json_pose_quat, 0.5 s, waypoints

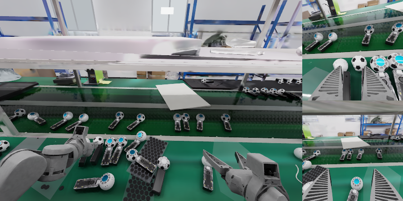R 212 -260 206, 93 -1 -38, -2 -100 -2, 119. L 346 359 96, 75 19 -64, 9 -98 -18, 64. Base. Camera -118 24 632, 87 1 -49, 2 -100 2
{"right": {"position": [0.212, -0.260, 0.206], "rotation": [0.005, -0.829, 0.013, -0.559], "gripper": 0.119}, "left": {"position": [0.346, 0.359, 0.096], "rotation": [0.104, -0.905, -0.005, -0.413], "gripper": 0.064}, "base": [0.000, 0.000, 0.000]}

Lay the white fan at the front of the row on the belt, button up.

{"left": {"position": [0.324, 0.365, 0.094], "rotation": [0.116, -0.904, -0.015, -0.412], "gripper": 0.065}}
